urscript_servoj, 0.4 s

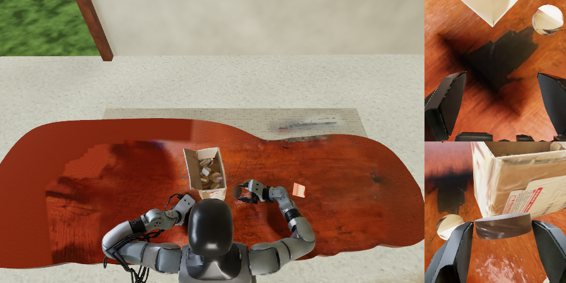R joints -41 -58 38 16 43 -12 58, 299 -100 118, 23 89 -39, 97 -22 7, 50. L joints -36 86 -35 -46 -95 44 24, 213 111 95, 43 -38 -82, -66 -75 0, 66. Camera -127 -7 1117, 57 2 -82, 2 -100 -2
servoj([-0.7188, -1.0144, 0.6660, 0.2816, 0.7526, -0.2158, 1.0088]) # right
rq_move(100) # right
servoj([-0.6312, 1.5082, -0.6187, -0.7943, -1.6632, 0.7747, 0.4255]) # left
rq_move(51) # left

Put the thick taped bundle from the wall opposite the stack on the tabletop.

servoj([-0.6144, -0.9312, 0.6511, 0.3663, 0.7320, -0.3402, 1.0234]) # right
rq_move(134) # right
rq_move(48) # left
